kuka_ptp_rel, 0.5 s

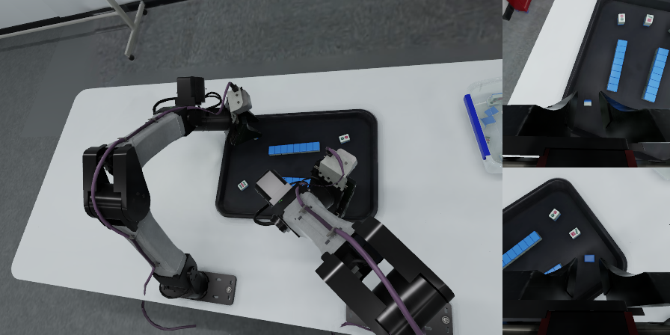R joints 50 88 44 -37 54 79, 254 -114 50, 68 -46 -57, -56 -83 0, 44. L joints 0 111 70 -22 52 59, 417 114 60, 29 -78 -55, -95 -31 -5, 43. Camera -12 -196 837, 35 35 -87, 13 -94 -32

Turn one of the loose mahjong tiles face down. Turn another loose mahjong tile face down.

R: PTP_REL {A1 -19.36, A2 10.85, A3 21.23, A4 -16.18, A5 -30.99, A6 6.35}
R: GRIP(37.8)
L: PTP_REL {A1 -7.56, A2 6.29, A3 10.08, A4 -6.81, A5 -12.34, A6 -2.92}
L: GRIP(0.0)
